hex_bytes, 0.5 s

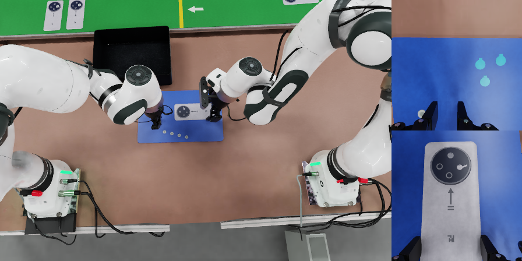R 53 1020 416, -33 94 -2, -5 0 100, 73. L -148 992 364, 2 100 0, -3 0 100, 27. Camera 1029, 0 95 31, 100 0 0

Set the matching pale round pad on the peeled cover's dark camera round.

80080080080080080054175C6F7824800800800B4F
